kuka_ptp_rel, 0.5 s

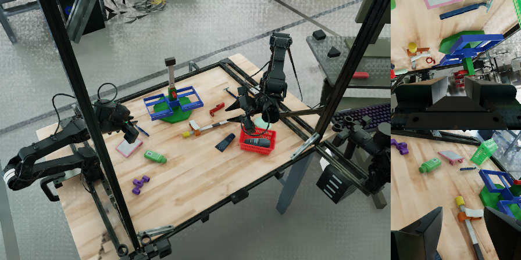R joints 46 101 77 -51 61 49, -148 -98 196, 53 71 -46, 85 -41 34, 40. L joints 12 27 20 -24 -7 11, 68 229 157, 29 -83 -48, 95 20 22, 23. Camera -791 462 1036, 57 -36 -74, -53 -85 0

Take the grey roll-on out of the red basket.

R: PTP_REL {A1 3.87, A2 -2.70, A3 0.16, A4 -3.85, A5 -4.86, A6 -16.91}
R: GRIP(44.7)
L: PTP_REL {A1 -0.29, A2 -0.12, A3 0.14, A4 -0.33, A5 -0.33, A6 -0.20}
L: GRIP(22.9)
